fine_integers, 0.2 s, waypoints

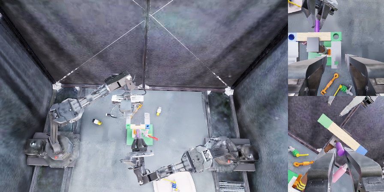R 48 26 211, 96 16 21, -1 -77 64, 11. L 142 79 278, -53 -1 -85, -2 100 0, 32. Camera -214 17 1256, 43 -1 -90, 2 -100 3
4818,2610,21102,15818,7404,20790,1115,14164,7890,27759,286,-25872,14,3165

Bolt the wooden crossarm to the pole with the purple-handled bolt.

4908,2723,21095,16014,6998,20948,826,14167,7919,27740,290,-25877,0,3129
